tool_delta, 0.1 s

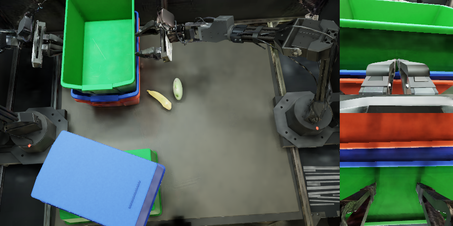R -115 857 518, -97 22 -4, 4 -2 -100, 63. L -339 866 511, 96 27 1, 3 -5 -100, 0. Camera 1061, -1 95 31, 100 1 0

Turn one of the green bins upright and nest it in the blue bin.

R494506500499498499499 L498505505500502498500
